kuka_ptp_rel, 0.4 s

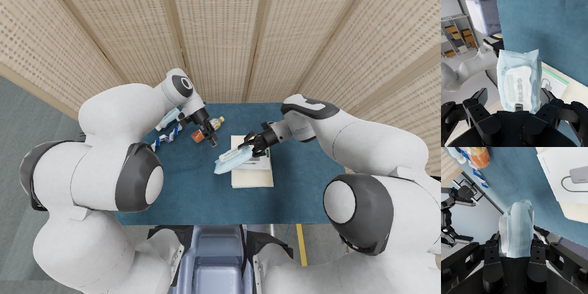R joints -11 30 9 -115 49 92 -56, 451 -63 159, -47 81 -34, -52 -57 -64, 39. L joints -6 29 4 -102 -39 82 -142, 468 69 196, -63 -58 -51, 62 1 -78, 85. Camera 199 10 870, 34 5 -94, 12 -99 0

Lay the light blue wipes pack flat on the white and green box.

R: PTP_REL {A1 -3.20, A2 -3.55, A3 -0.53, A4 -5.32, A5 1.95, A6 5.57, A7 -15.92}
R: GRIP(0.3)
L: PTP_REL {A1 -0.71, A2 -2.27, A3 -0.99, A4 0.43, A5 5.57, A6 2.70, A7 12.35}
